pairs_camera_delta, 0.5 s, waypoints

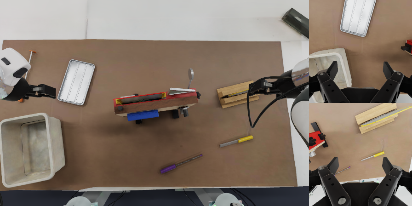R 363 -26 545, 0 19 98, 99 12 -3, 88. L -391 -22 565, -5 16 99, 100 -3 5, 88. Camera 885, 3 -13 -99

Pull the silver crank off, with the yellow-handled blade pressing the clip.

L: position x=+67 y=+31 z=+10 rotation rx=+8.0 ry=-3.7 rz=+21.4 grip=-35
